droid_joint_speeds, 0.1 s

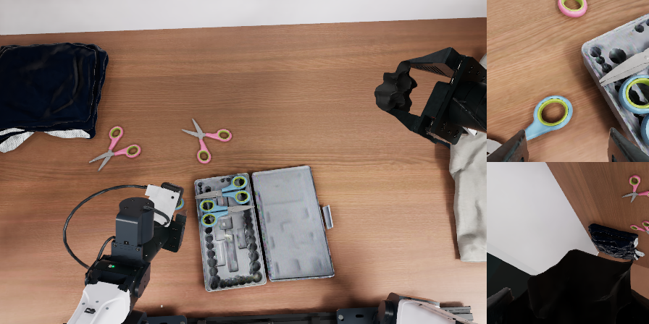R joints -12 79 99 -71 -39 108, 325 -211 387, 61 51 -60, -79 41 -46, 68. L joints -13 56 11 -3 5 6, 243 177 60, 64 -24 -73, -35 -94 1, 50. Camera 29 33 896, 36 -1 -93, -4 -100 0

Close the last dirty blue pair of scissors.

[0.00, 0.00, 0.00, 0.00, 0.00, 0.00, 0.70, -0.49, 0.07, 0.01, -0.09, -0.70, -0.96, 0.44]
